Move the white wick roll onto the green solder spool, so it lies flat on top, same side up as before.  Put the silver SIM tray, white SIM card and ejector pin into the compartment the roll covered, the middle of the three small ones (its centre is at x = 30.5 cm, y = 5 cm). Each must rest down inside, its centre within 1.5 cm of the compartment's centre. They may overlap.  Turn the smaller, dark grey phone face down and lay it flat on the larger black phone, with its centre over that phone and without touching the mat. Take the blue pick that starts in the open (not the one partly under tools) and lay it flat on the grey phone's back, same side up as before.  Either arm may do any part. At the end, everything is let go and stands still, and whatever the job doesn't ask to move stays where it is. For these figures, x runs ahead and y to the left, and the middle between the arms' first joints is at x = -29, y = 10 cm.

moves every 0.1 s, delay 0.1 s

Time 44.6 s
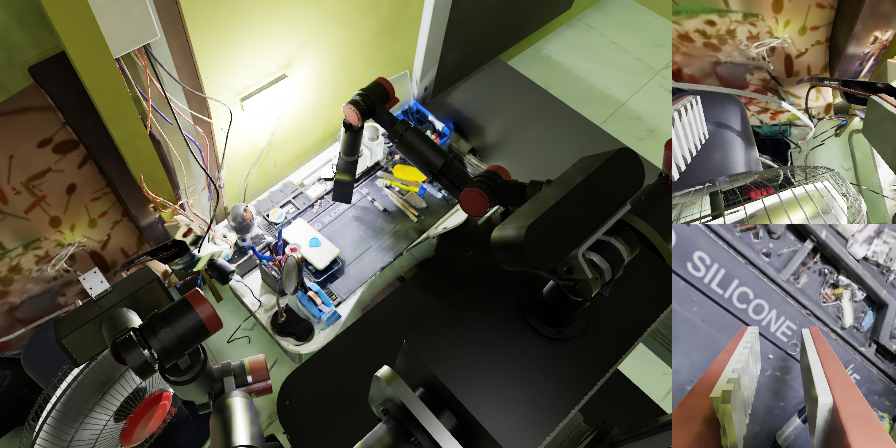C558 R505754435496600505520496598018e565694394 L409680339450567555576504565070e451698307

R513507502496510497500
R505505501499505499500
R500505501
R499503500
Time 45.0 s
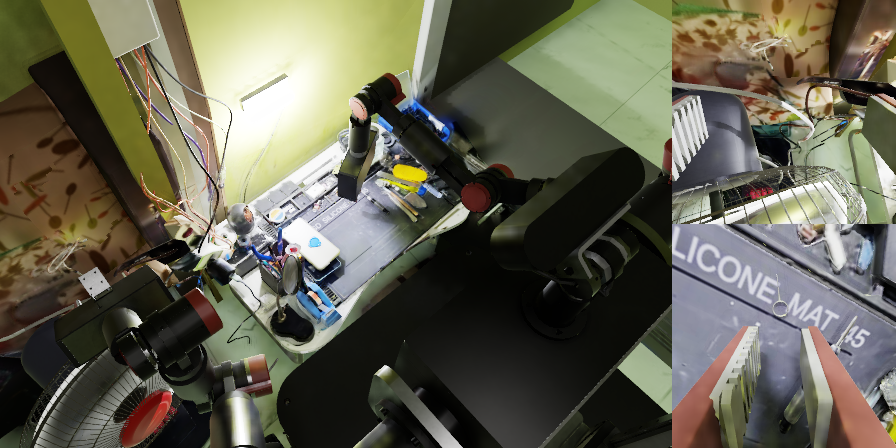C558 R510756436500600500534500594018e566694396 L409680339450567555576504565070e451698307

hold
hold
hold
R499503501
R497507501500499500500
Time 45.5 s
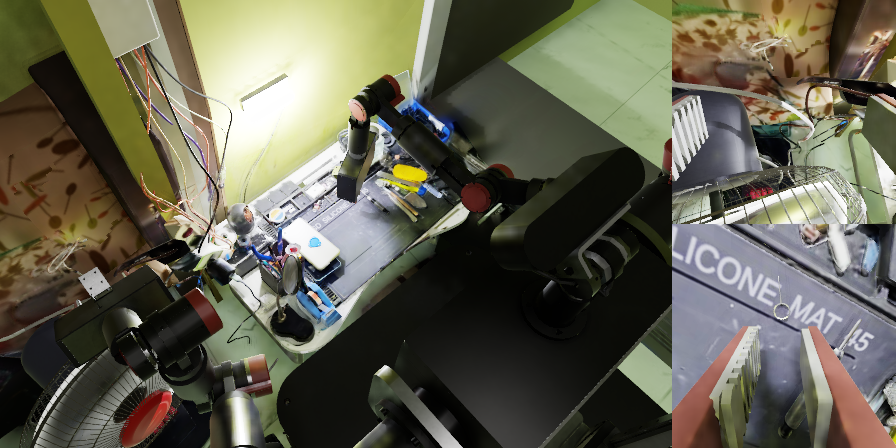C558 R510757436500600500534499594018e566694396 L409680339450567555576504565070e451698307

R496513502
R495516502500499500500
R496514502
R498512501
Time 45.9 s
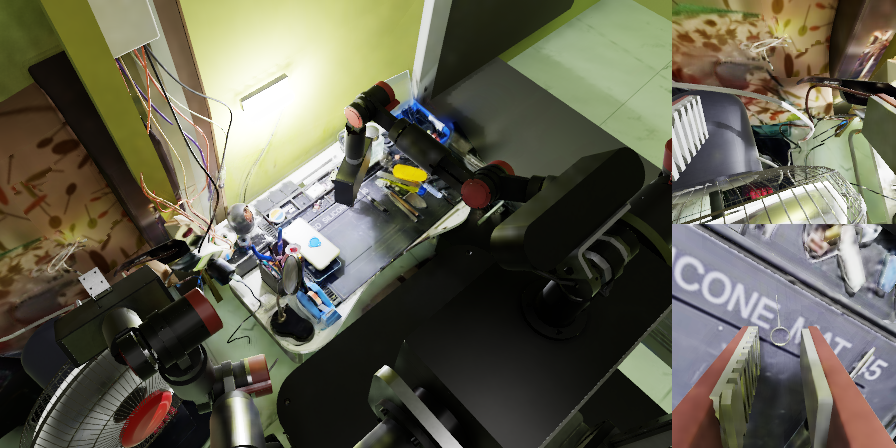C558 R508763437500600501533499594018e566693397 L409680339450567555576504565070e451698307

R500508500
R501504499
hold
hold
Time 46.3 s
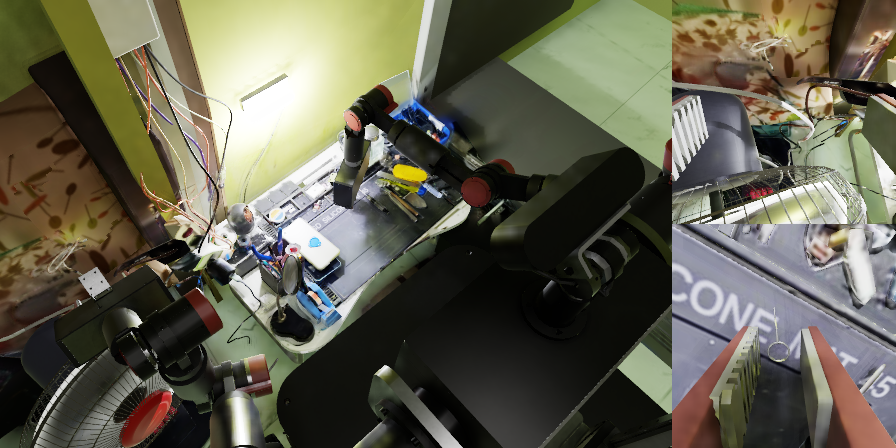C558 R508765437500600501533499595018e566693398 L409680339450567555576504565070e451698307

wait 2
R500501500499499500495
R500501500499499500495
R500501500500500500494
R500501500500500500495
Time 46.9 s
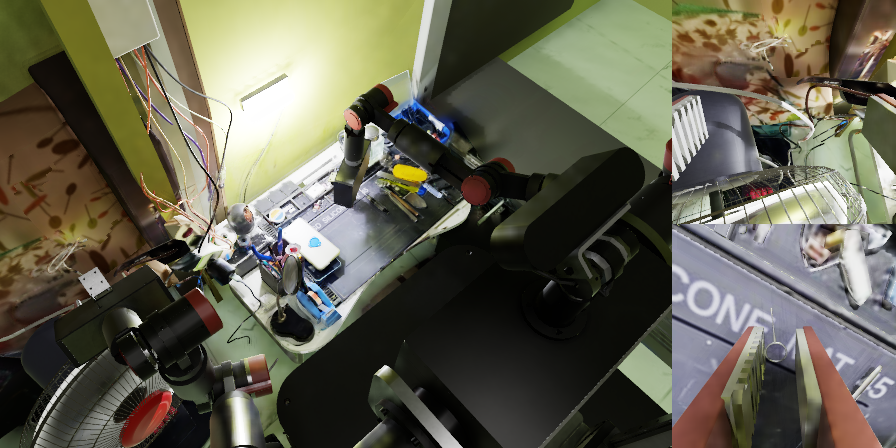C558 R508765438500600500532500595013e566693399 L409680339450567555576504565070e451698307

R500501500500500500495
R501502498499500500495
R500500499500500500495
R500501499500500500495
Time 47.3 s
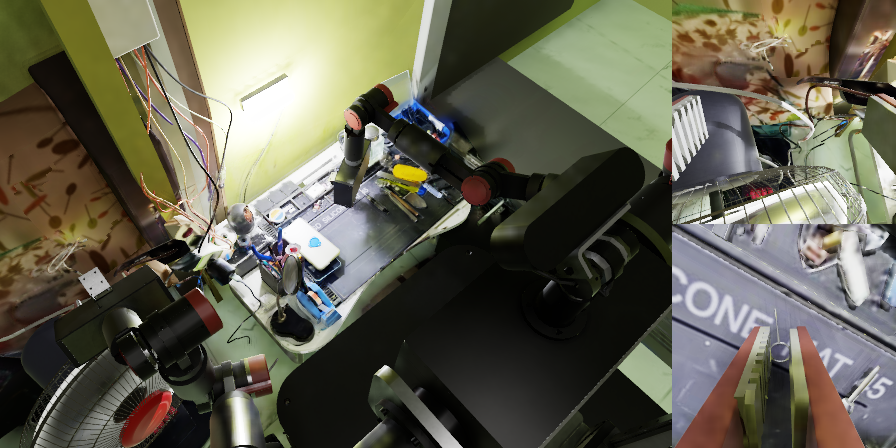C558 R508765438500600501533499595008e566693399 L409680339450567555576504565070e451698307

R500501500500500500507
hold
hold
hold
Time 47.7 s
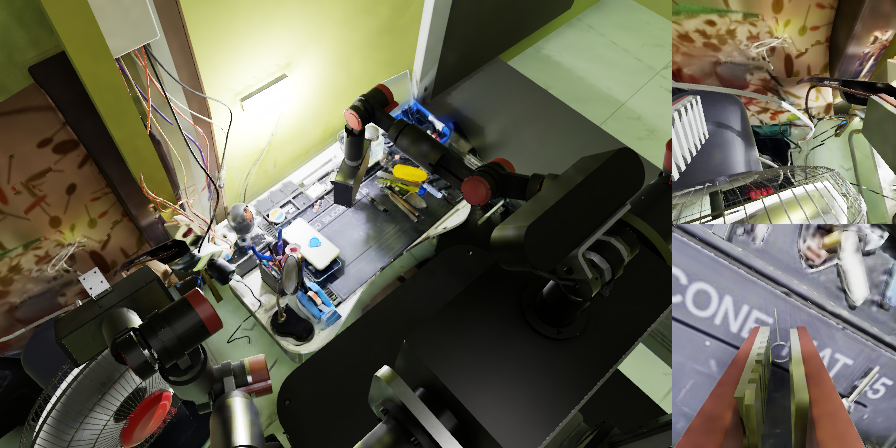C558 R508765438500600501533499595008e566693398 L409680339450567555576504565070e451698307

R500498499
R500496499
R497492499501497501500
R493487498502494502500
R485486496504485503500
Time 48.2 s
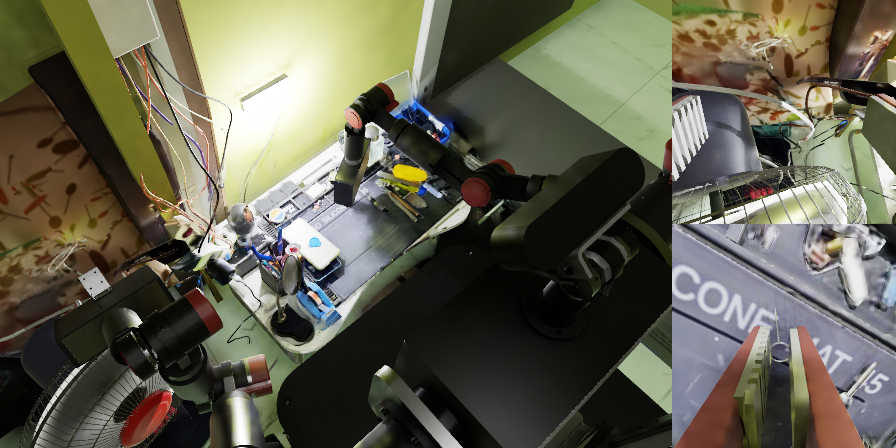C558 R507763437499600501530499595008e566693397 L409680339450567555576504565070e451698307

R478487495507478504500
R471490494509471507500
R468494493510465508500
R467495493511465508500
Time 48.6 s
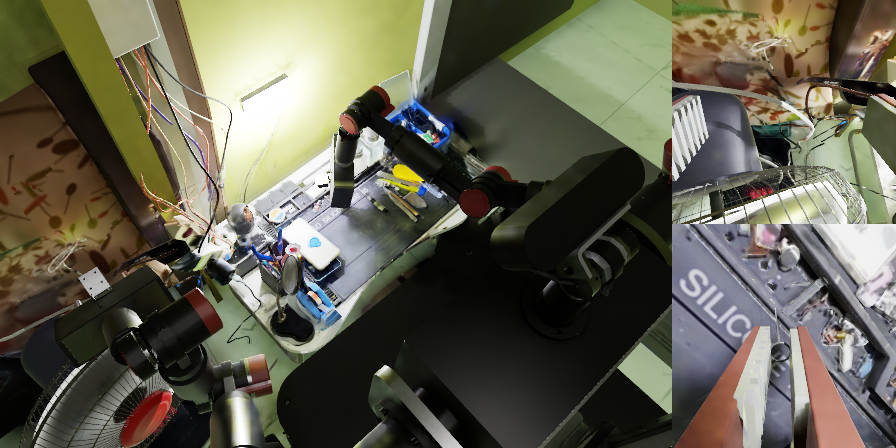C558 R497758435489599510492489599009e565695393 L409680339450567555576504565070e451698307

R467495493511465508500
R467499494509471507500
R467502496507477505500
R470506498505485503500
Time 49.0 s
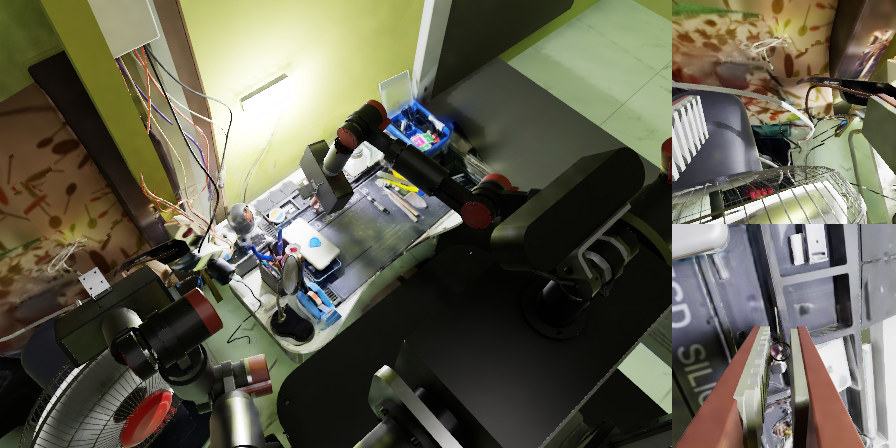C558 R482757433472595515449472581009e565697390 L409680339450567555576504565070e451698307

R474508500503493502500
R481509501501497501500
R488508502
R494505501
